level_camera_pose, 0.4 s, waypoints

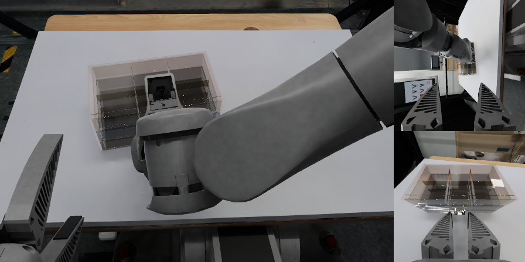R -47 525 343, -12 81 57, 98 0 20, 50. L -144 365 174, -4 35 94, 1 94 -35, 119. Camera 554, 3 82 57, 100 -3 0
R488631336488581557598500520050 L464591293496535594501594465119

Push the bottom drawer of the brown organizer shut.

R488632336488582557598500521052
